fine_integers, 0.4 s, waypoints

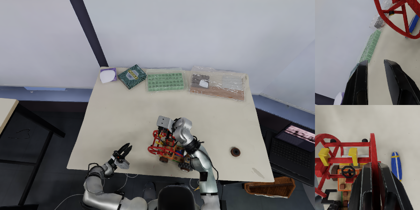R 360 40 211, 14 49 -86, 97 -26 1, 7. L 290 222 151, 78 -63 -2, -35 -42 -84, 19. Camera 71 60 1021, 48 2 -88, 4 -100 0
36045,4031,21077,-21902,-16800,-6073,682,28956,22181,15133,-14044,15541,-20337,1884

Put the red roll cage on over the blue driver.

35813,4248,19250,-21775,-16786,-6194,0,28953,22181,15124,-14058,15541,-20336,1926
